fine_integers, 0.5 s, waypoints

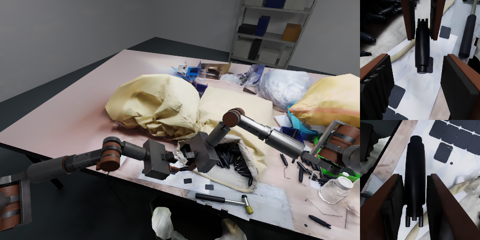R 571 -58 106, -9 46 -88, 98 19 0, 18. L 563 6 123, 15 -73 -67, -98 -19 -1, 37. Base. Camera 152 -2 751, 74 -2 -67, -1 -100 1
57121,-5849,10589,-17380,-21005,-4325,1782,56286,624,12303,19115,-15801,8589,3710,0,0,0

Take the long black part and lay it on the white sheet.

57113,-5846,10587,-17391,-21009,-4347,0,56464,-893,10790,18985,-15796,8492,3560,0,0,0
